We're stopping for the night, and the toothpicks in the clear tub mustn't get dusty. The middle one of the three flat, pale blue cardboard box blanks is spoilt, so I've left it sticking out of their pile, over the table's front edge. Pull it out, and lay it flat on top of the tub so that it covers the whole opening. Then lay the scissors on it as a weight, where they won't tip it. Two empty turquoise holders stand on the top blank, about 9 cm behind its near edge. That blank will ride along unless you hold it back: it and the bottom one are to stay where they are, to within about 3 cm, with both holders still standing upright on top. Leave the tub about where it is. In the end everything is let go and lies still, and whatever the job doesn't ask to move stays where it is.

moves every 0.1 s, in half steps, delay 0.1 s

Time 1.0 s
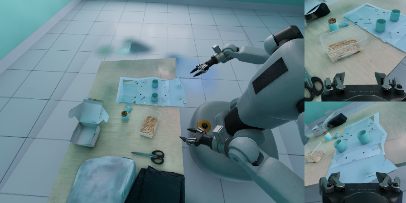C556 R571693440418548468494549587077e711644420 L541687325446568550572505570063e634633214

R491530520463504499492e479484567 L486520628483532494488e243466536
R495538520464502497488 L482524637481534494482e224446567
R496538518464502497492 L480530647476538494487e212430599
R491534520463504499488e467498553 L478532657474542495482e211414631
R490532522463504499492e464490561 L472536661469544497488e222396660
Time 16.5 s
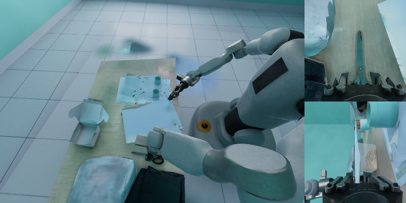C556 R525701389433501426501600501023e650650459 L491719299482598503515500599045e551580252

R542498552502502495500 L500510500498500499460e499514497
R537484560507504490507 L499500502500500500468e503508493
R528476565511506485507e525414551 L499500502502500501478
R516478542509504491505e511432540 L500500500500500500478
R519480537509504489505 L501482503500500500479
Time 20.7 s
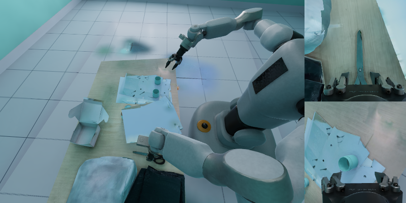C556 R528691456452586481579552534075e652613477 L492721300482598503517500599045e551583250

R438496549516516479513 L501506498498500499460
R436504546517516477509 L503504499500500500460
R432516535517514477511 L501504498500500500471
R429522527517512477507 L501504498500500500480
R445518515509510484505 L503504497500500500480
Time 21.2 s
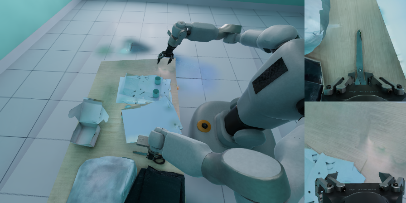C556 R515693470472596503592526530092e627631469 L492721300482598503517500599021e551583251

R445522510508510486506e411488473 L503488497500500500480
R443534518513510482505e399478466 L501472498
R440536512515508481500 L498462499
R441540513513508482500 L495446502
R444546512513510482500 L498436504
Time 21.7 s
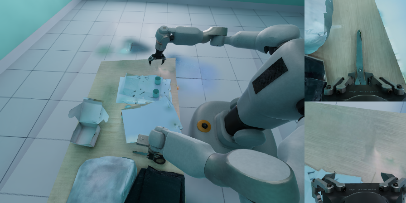C556 R502700475487598515597509524098e603630459 L493717299483598502517501599021e552580249

R449546510512510483500 L496434505
R467540500507504490500e433476450 L495436506
R487532501e469484477 L497440507
R499526506 L496446509
R496522498 L497456507
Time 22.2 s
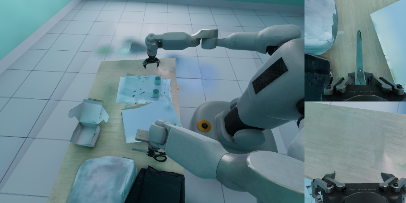C556 R495710477497598521598499519098e586626448 L493703300483598502517501599021e556573246

R496518494 L496468505
R498512495 L497474507
R499506493 L498478510
R497504492 L497480512
R497504492e494488499 L497484512
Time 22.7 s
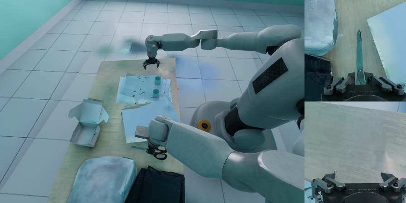C556 R494712478497598522598499519098e585627447 L493697301483598502517501599021e557570245

R496504494e493486501 L497484512
R498498504 L499484513
L497484512
L498488510
L498490505
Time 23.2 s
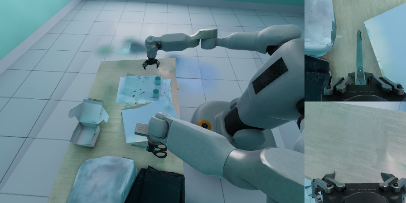C556 R494713476497598522598499520098e584625447 L493694302482598502517500599021e558568246

L498494505
L498494505
L498496504
L498496504
L498496504
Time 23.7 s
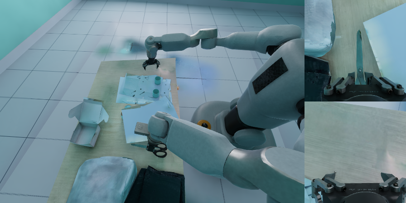C556 R494713476497598522598498520098e584625447 L492694303482598503517500599021e557568246

hold
hold
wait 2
L497500521
L495502540
L491504568
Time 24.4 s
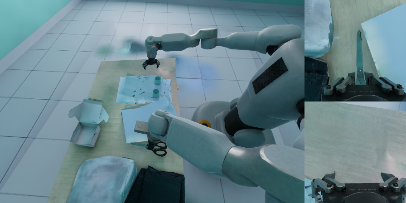C556 R494713476497598522598498520098e584625447 L492693306482598503517500599021e556568248

L489508583
L487506597e462534555
L485506601e463548553
L487508608
L486508610
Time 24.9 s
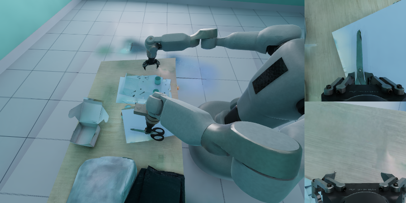C556 R494713476497598522598499520098e584625447 L490694328482598502517501599021e548574262

L484512594e473560556
L487516582e477574542
L494528557
L498534534
L496536505e496558498
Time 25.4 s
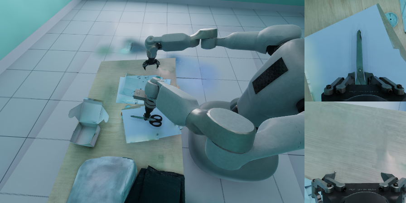C556 R494713476497598522598499520098e584625447 L487697348482598503518500598021e543585274

L500536500e499564488
L504524502502498496522
L501508498501498498522
L496498498500498500520
L501500498500500500507e503526488
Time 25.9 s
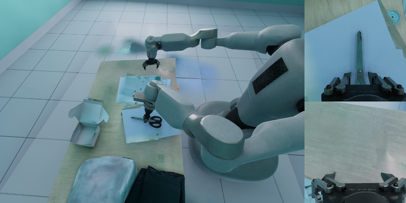C556 R494713476497598522598499520098e584625447 L487702349482598502517501599039e542593274

L499478497e505524480
L503460499
L510432483
L517418462
L528434429e529490412
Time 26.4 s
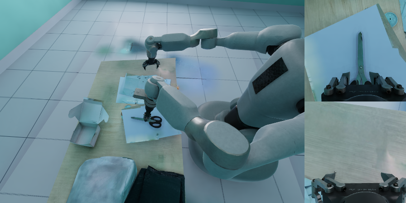C556 R494713476497598522598499520098e584625447 L488692346483598502517501599043e544593268

L541456413e540504395
L554474404
L556474405
L551472407
L548474408
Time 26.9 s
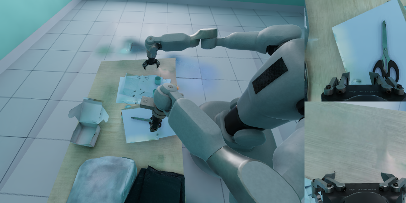C556 R494713476497598522598499520098e584625447 L498681324482598502517501599043e554590245

L540480426
L531486441
L518494469
L508500486e510486492
L503502497e502488501
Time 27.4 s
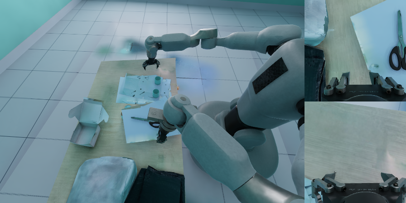C556 R494713476497598522598499520098e584625447 L505677310482598503517500599043e564588231

hold
hold
hold
R497522497
R494546493
R497554488
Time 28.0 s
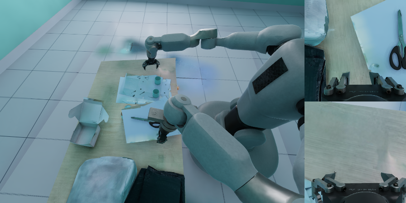C556 R493715477496598522598500519099e584625446 L506677310482598502517501599043e564587231

R500550485
R494532480
R485518469
R477508459
R477506454
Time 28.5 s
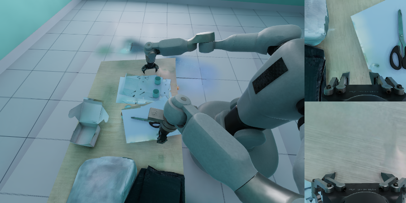C556 R491722474497597522598499519099e580627440 L506678310482598502517501599043e564587231

R478506457
R480506461
R484506467
R491506476
R493506477
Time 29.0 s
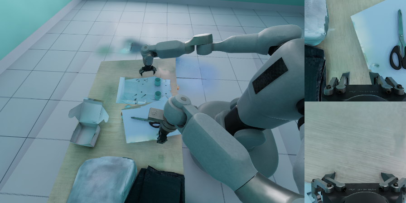C556 R487722467497597522598499519099e575626433 L506678310482598502517501599043e564587231

R492506479
R491506476
R491506476
R493506477
R493506477
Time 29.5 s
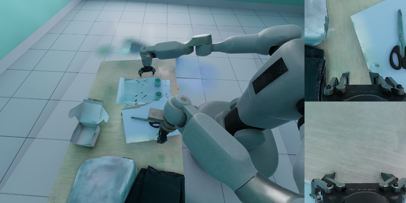C556 R485722465497597522598499519099e573625430 L506678310482598502517501599043e564587231

R494506480
R497506483
R498506484
R499506487
R501506487
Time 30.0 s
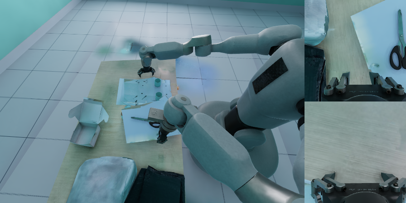C556 R484722464497597522598499519099e571625428 L506678310482598502517501599043e564587231

R501506487
R500506489e495498491
R502506495e495498491
R502504496
R502506495
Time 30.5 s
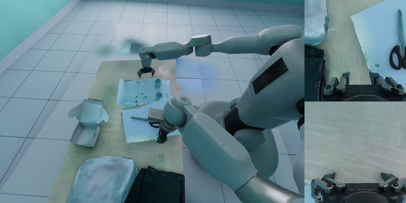C556 R484722463497598522598499519100e572624429 L506678310482598502517501599043e564587231

R502506495
R502506495
R502506495
R502506495
R502504496
R502504496
R502506496
R507480503498496499500
R511456509500490500500
R522422525501482503500
R529404524501474503500
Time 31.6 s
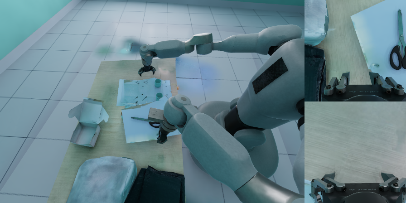C556 R485719463497598521597498523100e574625433 L506678310482598502517501599043e564587231

R545418512501464503500
R556442492500460504500
R570468481501460503500
R574480476504458502500
R576486473504458502500e586470567
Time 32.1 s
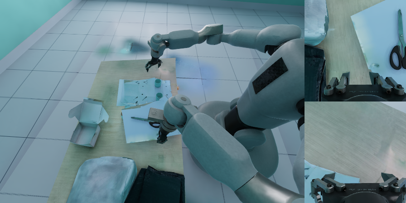C556 R499703463489597520585499553100e597623459 L506678310482598502517501599043e564587231

R576488473501458503500e583460564
R577486480504458502500
R576484477504460502500
R578488474502460501500
R578490474502460501500e577458534
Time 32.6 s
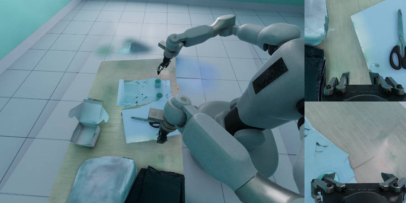C556 R517700456481597515561500579100e617617472 L506678310482598502517501599043e564587231

R573498465502460501500e566460528
R568506456504460502500
R557522436502460501500
R555538422502460501500
R545554409500462500500
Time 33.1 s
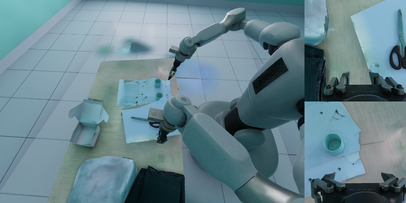C556 R532702444475596509529499596100e630612477 L506678310482598502517501599043e564587231

R539560404501464498500
R528564414501470498500
R522562422500476500500e469512491
R514556460500488500500e474502495
R507548484500494500500
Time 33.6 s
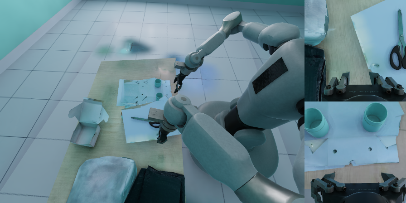C556 R539717424473596502505499600100e627616475 L506678310482598502517501599043e564587231

R486528502
R478516501
R469504501
R466500502e463486494
R468500503e461480494
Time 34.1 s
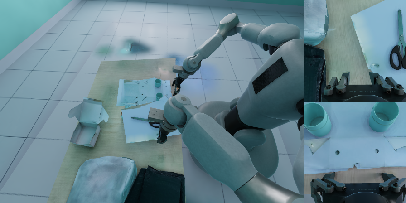C556 R536722423473596502503499600100e623617474 L506678310482598502517501599043e564587231

R467500505
R478500505
R491502505
R509480504
R520458505
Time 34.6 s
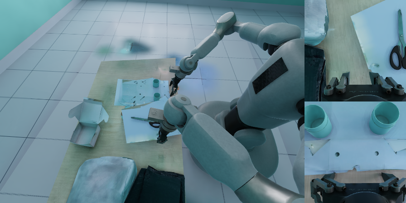C556 R532722423473596502503499600100e619614473 L506678310482598502517501599043e564587231

R533424508e534450522
R538402513e548440524
R543394522
R546396525
R536412523
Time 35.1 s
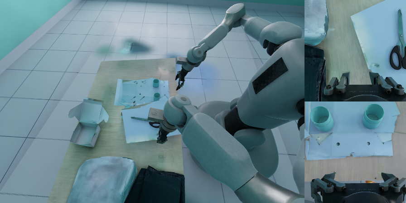C556 R542704425475597502503499600100e628605477 L506678310482598502517501599043e564587231

R523428517
R511458509
R501482507
R500496504
R500498504
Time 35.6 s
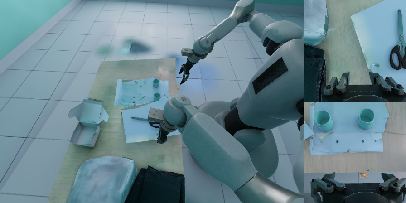C556 R547693427473596502503499600100e637599479 L506678310482598502517501599043e564587231

R500496504
R500496504
R498498504
hold
hold
hold
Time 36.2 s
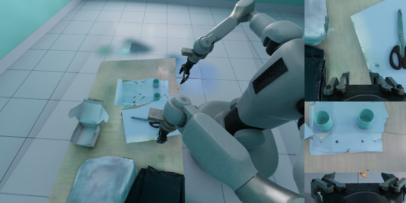C556 R547693427473596502503499600100e637599479 L506678310482598502517501599043e564587231

hold
hold
hold
hold
hold
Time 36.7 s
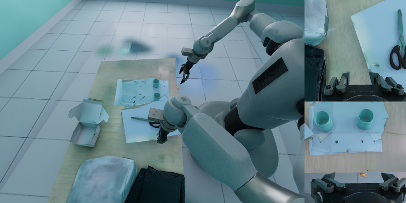C556 R547693428473596502503499600100e637599479 L506678310482598502517501599043e564587231

hold
hold
hold
hold
hold
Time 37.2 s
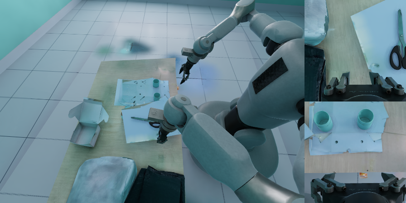C556 R547693428473596502503499600100e637599479 L506678310482598502517501599043e564587231

done
